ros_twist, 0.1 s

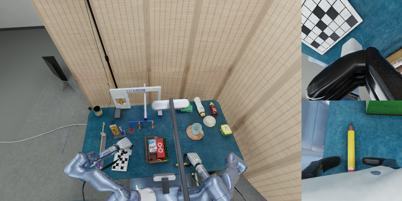R 241 -191 54, -4 57 -82, 100 8 0, 34, tips -7 93 119, -23 119 144, -25 79 89, -39 79 74, -58 82 68. L 339 254 116, -26 -22 -94, 66 -75 -1, 30, tips 3 95 122, 24 120 144, 24 77 86, 39 75 74, 56 75 66. Camera -57 62 1249, 62 -1 -79, -5 -100 -3

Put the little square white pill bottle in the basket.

right_twist: {linear: {x: 0.000, y: 0.000, z: 0.000}, angular: {x: 0.00, y: 0.00, z: 0.00}}
right_gripper: {position: 0.032}
right_thumb: {thumb_x: 0.000, thumb_y: 0.000, thumb_z: 0.000}
right_index: {index_x: 0.000, index_y: 0.000, index_z: 0.000}
right_middle: {middle_x: 0.000, middle_y: 0.000, middle_z: 0.000}
right_ring: {ring_x: 0.000, ring_y: 0.000, ring_z: 0.000}
right_little: {little_x: 0.000, little_y: 0.000, little_z: 0.000}
left_twist: {linear: {x: -0.017, y: -0.147, z: 0.047}, angular: {x: 0.00, y: -0.01, z: 0.06}}
left_gripper: {position: 0.014}
left_thumb: {thumb_x: 0.000, thumb_y: 0.000, thumb_z: 0.000}
left_index: {index_x: 0.000, index_y: 0.000, index_z: 0.000}
left_middle: {middle_x: 0.000, middle_y: 0.000, middle_z: 0.000}
left_ring: {ring_x: 0.000, ring_y: 0.000, ring_z: 0.000}
left_little: {little_x: 0.000, little_y: 0.000, little_z: 0.000}
